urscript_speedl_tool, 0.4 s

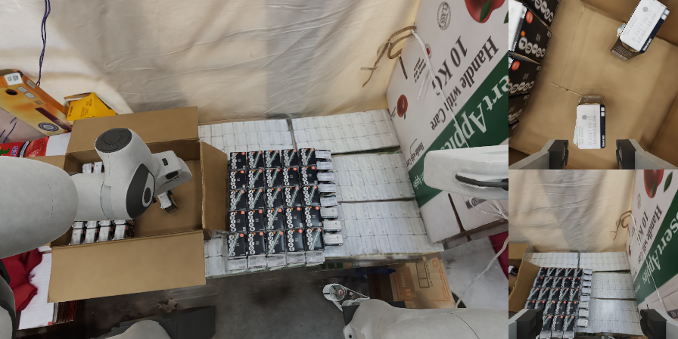R 271 299 149, -5 83 55, 100 0 8, 78. L -261 754 255, 4 100 -7, 88 0 48, 38. Camera 859, 0 91 41, 100 0 0

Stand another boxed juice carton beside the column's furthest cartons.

speedl(in_tool([0.000, 0.000, 0.000, 0.00, 0.00, 0.00]), a=5) # right
rq_move(0) # right
speedl(in_tool([0.000, 0.000, 0.007, 0.00, 0.00, 0.00]), a=5) # left
rq_move(124) # left
